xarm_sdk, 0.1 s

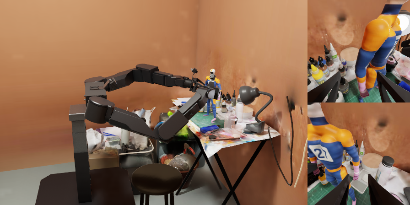R 813 -87 201, 74 64 -21, 65 -76 0, 31. L 788 47 189, 91 -37 -20, -38 -93 1, 61. Base. Camera 88 -1721 771, 19 92 -34, 98 -21 0
right.set_servo_cartesian([812.8, -86.6, 201.0, 179.2, -78.0, 41.6])
right.set_gripper_position(262)
left.set_servo_cartesian([788.2, 47.2, 189.3, 177.9, -78.4, -20.1])
left.set_gripper_position(522)
base.move(0.0, 0.0, 0.0)

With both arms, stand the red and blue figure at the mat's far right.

right.set_servo_cartesian([813.6, -85.6, 199.1, 180.4, -77.9, 40.4])
right.set_gripper_position(274)
left.set_servo_cartesian([788.4, 46.6, 189.6, 177.9, -78.3, -20.2])
left.set_gripper_position(527)
